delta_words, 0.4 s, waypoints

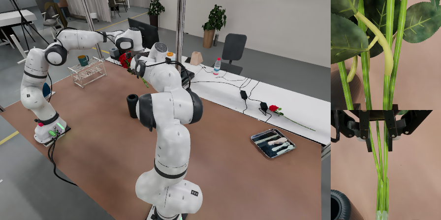R -129 616 984, -30 80 51, 87 0 50, 60. L -209 693 1108, -1 100 0, 84 1 54, 28. Camera 1000, 0 69 72, 100 1 0

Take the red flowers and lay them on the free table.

R left 32 down 81 away 49 cw 1 tipright 1 close 1 L right 1 away 1 tipaway 0 close 28
